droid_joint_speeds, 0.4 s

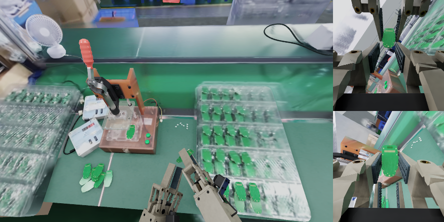R joints 121 -100 26 98 -24 -68 -70, 477 -69 157, 85 42 -32, -6 -53 -84, 26. L joints -83 -116 159 -61 121 57 -48, 443 -36 141, 94 -30 15, -5 -57 -82, 26. Camera 362 -42 561, 54 8 -84, 6 -100 -5

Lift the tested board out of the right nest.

[0.56, 0.17, 0.50, 0.50, 1.43, -1.16, -0.83, 0.83, 0.38, -0.17, -0.22, -0.55, -0.32, -0.17, 0.08, 0.66]
